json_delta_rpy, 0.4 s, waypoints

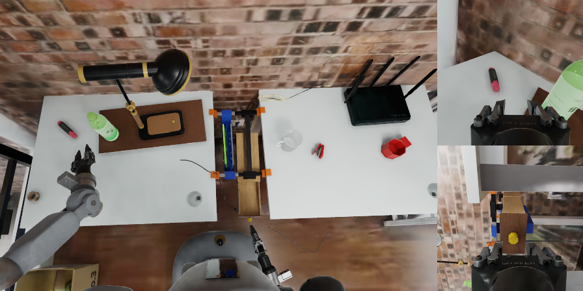R 182 -144 -88, 96 28 0, 0 -1 -100, 42. L 513 544 108, 81 34 -48, 50 -82 27, 41. Camera 168 5 1148, 31 -1 -95, -4 -100 0

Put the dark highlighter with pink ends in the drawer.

{"right": {"position": {"x": 0.0, "y": 0.1, "z": 0.0}, "rotation": {"roll": 0.0, "pitch": 0.0, "yaw": -0.1}}, "left": {"position": {"x": 95.9, "y": 96.5, "z": -73.1}, "rotation": {"roll": 5.8, "pitch": 20.9, "yaw": 16.2}, "grip": 0.42}}
